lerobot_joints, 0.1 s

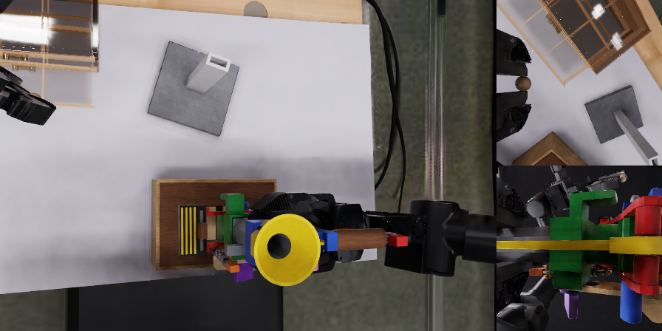R joints 89 -118 -37 -126 134 54 -7, 221 12 310, 0 98 20, -100 0 -2, 38. L joints -100 68 -86 -102 83 85 -29, 405 291 215, 1 -38 -93, -62 -73 29, 19. Camera 292 202 876, 4 -30 -95, -1 -95 30
{"right_j1.pos": 89.3, "right_j2.pos": -117.7, "right_j3.pos": -36.6, "right_j4.pos": -125.9, "right_j5.pos": 134.1, "right_j6.pos": 54.0, "right_j7.pos": -7.2, "right_grip.pos": 46, "left_j1.pos": -100.5, "left_j2.pos": 67.9, "left_j3.pos": -85.7, "left_j4.pos": -102.2, "left_j5.pos": 82.8, "left_j6.pos": 84.8, "left_j7.pos": -28.9, "left_grip.pos": 23}

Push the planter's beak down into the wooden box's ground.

{"right_j1.pos": 90.1, "right_j2.pos": -118.2, "right_j3.pos": -36.8, "right_j4.pos": -125.1, "right_j5.pos": 134.5, "right_j6.pos": 54.5, "right_j7.pos": -7.0, "right_grip.pos": 0, "left_j1.pos": -100.5, "left_j2.pos": 67.9, "left_j3.pos": -85.7, "left_j4.pos": -102.2, "left_j5.pos": 82.8, "left_j6.pos": 84.8, "left_j7.pos": -28.9, "left_grip.pos": 16}
